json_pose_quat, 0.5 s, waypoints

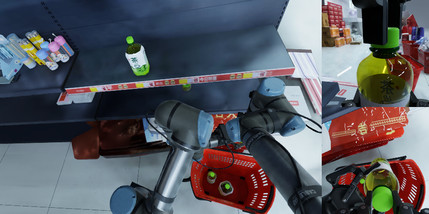R 514 -108 -162, 0 0 -100, 0 -100 0, 30. L 519 -116 -248, 54 -83 -12, -84 -54 0, 58. Camera 71 0 674, 42 35 -83, 38 -91 -19
{"right": {"position": [0.514, -0.108, -0.162], "rotation": [0.001, -1.000, 0.001, -0.001], "gripper": 0.030}, "left": {"position": [0.519, -0.116, -0.248], "rotation": [0.316, 0.657, -0.357, 0.583], "gripper": 0.058}}

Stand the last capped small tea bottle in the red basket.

{"right": {"rotation": [0.000, -0.954, 0.301, 0.000], "gripper": 0.000}, "left": {"position": [0.519, -0.116, -0.249], "rotation": [0.317, 0.658, -0.359, 0.581], "gripper": 0.018}}
